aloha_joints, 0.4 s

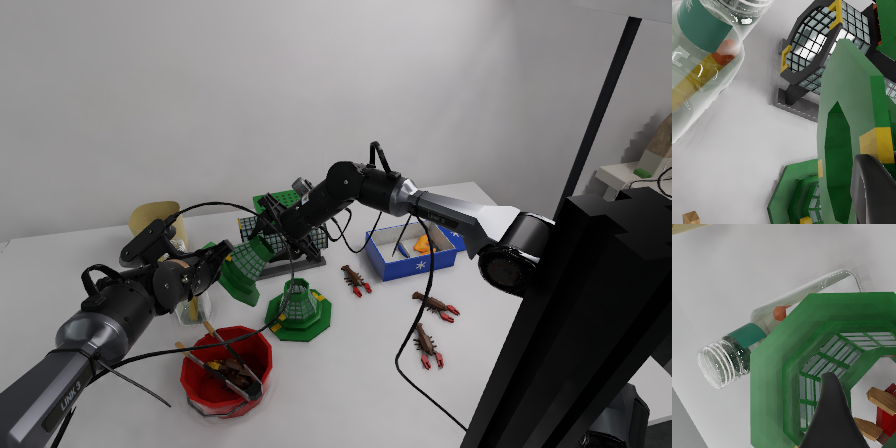R joints 38 120 -115 28 48 62, 402 128 201, 28 66 -70, -46 -54 -70, 50. L joints -10 68 -45 -13 17 -26, 350 222 213, 78 -20 -59, 18 -83 53, 6. Camera -143 116 650, 78 -18 -60, -22 -98 0
[-0.182, 1.188, -0.788, -0.230, 0.298, -0.461, 0.06, 0.669, 2.099, -2.007, 0.494, 0.831, 1.088, 0.50]

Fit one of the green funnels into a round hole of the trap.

[-0.184, 1.188, -0.787, -0.223, 0.294, -0.468, 0.00, 0.673, 2.096, -2.002, 0.492, 0.828, 1.092, 0.47]
